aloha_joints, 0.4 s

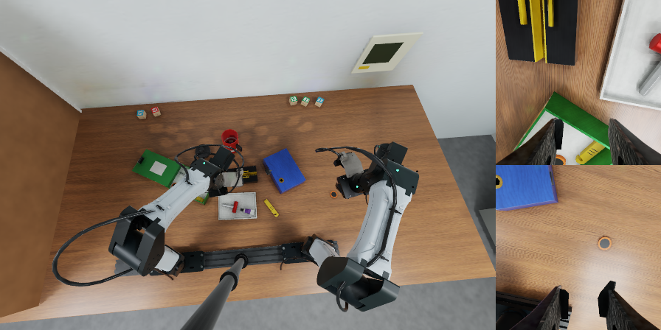R joints -34 74 71 -79 -9 -46, 207 -355 215, 20 5 -98, 21 -98 0, 35. L joints -34 98 66 -52 -4 50, 272 76 88, 10 0 -99, -99 -10 -10, 41. Camera 55 -27 896, 34 -2 -94, -8 -100 -1
[-0.602, 1.717, 1.154, -0.908, -0.069, 0.875, 0.39, -0.595, 1.297, 1.243, -1.373, -0.156, -0.802, 0.34]

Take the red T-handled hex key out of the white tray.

[-0.752, 1.657, 1.077, -0.960, -0.027, 1.095, 0.40, -0.595, 1.297, 1.243, -1.373, -0.156, -0.802, 0.35]
